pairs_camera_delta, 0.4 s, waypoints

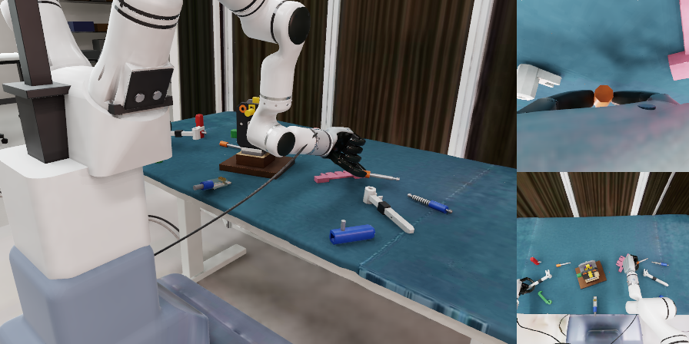R 256 5 960, 63 77 9, 24 -30 92, 16, tips -8 100 116, -25 114 146, -24 69 86, -40 74 73, -55 78 62. L -290 -124 1270, 72 69 10, 24 -38 89, 13, tips -13 98 114, 3 114 148, 10 72 83, 28 75 80, 45 79 71. Camera 377, 0 -94 -35

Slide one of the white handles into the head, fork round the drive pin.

R: position x=+0 y=-21 z=+3 rotation rx=-3.3 ry=-4.9 rz=-3.5 grip=-16 thumb thumb_x=+0 thumb_y=+0 thumb_z=+0 index index_x=+0 index_y=+1 index_z=+0 | L: position x=+28 y=-28 z=-28 rotation rx=+12.5 ry=+7.3 rz=+8.3 grip=-13 thumb thumb_x=+0 thumb_y=+0 thumb_z=+0 index index_x=+0 index_y=+0 index_z=+0
